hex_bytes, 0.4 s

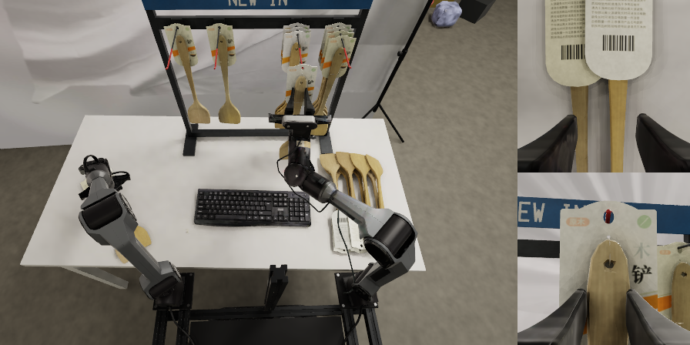R 113 541 570, 3 -40 92, 100 -2 -5, 27. L -548 924 463, -31 94 12, 79 19 59, 45. Camera 1016, 0 86 51, 100 0 0

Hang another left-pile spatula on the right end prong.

7CD7FF8277F87F87FBFFF78E82291F80C7F57FE8DA
